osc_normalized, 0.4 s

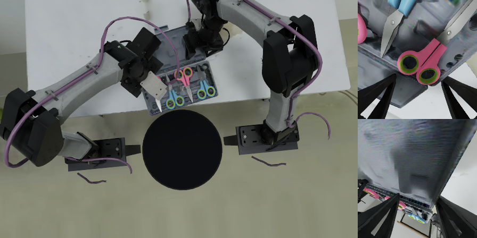R 291 -85 94, -28 30 -91, 14 -93 -34, 67. L 229 94 92, 8 -10 -99, -70 70 -13, 83. Camera -3 -6 851, 11 1 -99, -10 -100 -2

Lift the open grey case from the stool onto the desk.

[0.407, 0.031, -0.114, -0.002, 0.013, -0.014, -0.46, 0.444, 0.011, -0.114, -0.004, -0.014, 0.006, -0.85]
